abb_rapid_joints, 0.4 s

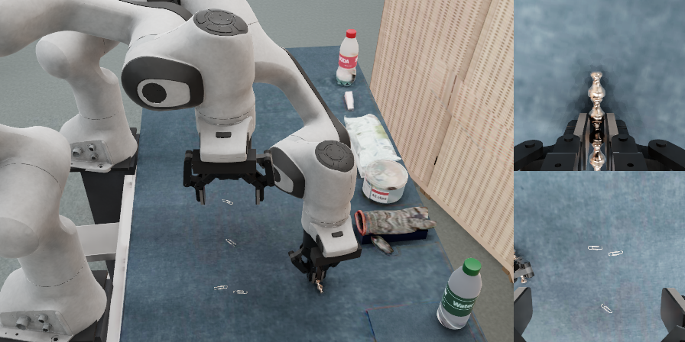R joints -1 -41 -1 -153 1 113 45, 333 -256 308, 1 2 -100, -100 3 -1, 85. L joints -29 44 -14 -95 13 136 -18, 504 -199 23, -3 0 -100, -97 -24 3, 11. Camera 355 -938 983, 2 74 -67, 100 -3 0
T_ROB_R: MoveAbsJ [-1.0,-41.0,-0.7,-152.9,0.5,112.5,45.3], vmax, fine, tool0;
T_ROB_R: g_MoveTo 84.9;
T_ROB_L: MoveAbsJ [-28.8,44.2,-14.4,-95.1,12.8,136.4,-17.6], vmax, fine, tool0;
T_ROB_L: g_MoveTo 11.0;

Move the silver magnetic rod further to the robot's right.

T_ROB_L: MoveAbsJ [-29.9,44.9,-13.5,-94.4,13.8,137.7,-19.0], vmax, fine, tool0;
T_ROB_L: g_MoveTo 0.0;
